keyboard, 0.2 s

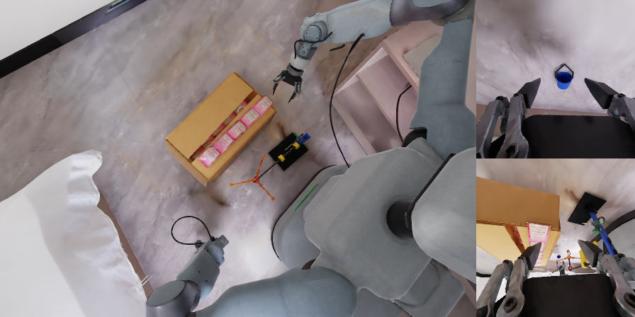R 190 1001 403, -26 82 -51, 89 0 -46, 75. L -166 1190 -299, -23 95 -21, 65 -1 -76, 83. Camera 1285, 0 99 13, 100 0 0

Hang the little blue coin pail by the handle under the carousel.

L> a4 f5 s8 k1 j1
